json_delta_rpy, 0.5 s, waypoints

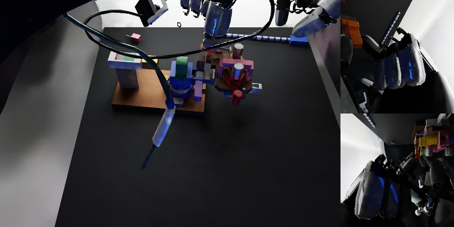R 527 -167 142, -45 80 -39, -89 -44 13, 22, tips 40 96 67, 43 48 72, 23 74 4, 38 72 -10, 49 71 -26. L 536 -38 112, -30 -38 -88, 95 -24 -22, 13, tips 35 -92 72, 34 -51 73, 17 -76 7, 31 -76 -4, 42 -80 -24. Camera 138 46 463, 56 0 -83, -4 -100 -3

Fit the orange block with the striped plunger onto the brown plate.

{"right": {"position": {"x": 0.0, "y": 0.1, "z": -0.1}, "rotation": {"roll": -0.1, "pitch": 0.0, "yaw": 0.1}, "grip": 0.27, "thumb": {"thumb_x": 0.0, "thumb_y": -0.1, "thumb_z": 0.0}, "index": {"index_x": 0.0, "index_y": 0.4, "index_z": -0.1}, "middle": {"middle_x": 0.1, "middle_y": 0.0, "middle_z": 0.1}}, "left": {"position": {"x": -3.3, "y": -17.6, "z": -3.6}, "rotation": {"roll": -0.5, "pitch": 0.1, "yaw": -0.7}, "grip": 0.00, "thumb": {"thumb_x": 0.0, "thumb_y": -0.2, "thumb_z": 0.1}, "middle": {"middle_x": 0.0, "middle_y": 0.0, "middle_z": 0.1}}}
